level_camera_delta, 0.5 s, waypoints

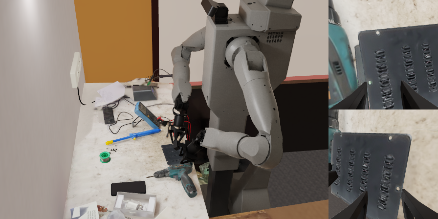R 61 1262 1530, -17 78 -61, -36 53 77, 43. L 91 1266 1401, -52 83 20, -4 -26 97, 43. Camera 1316, 0 56 83, 100 0 0

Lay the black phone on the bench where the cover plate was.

R495465520502501500499 L495465485498500501499
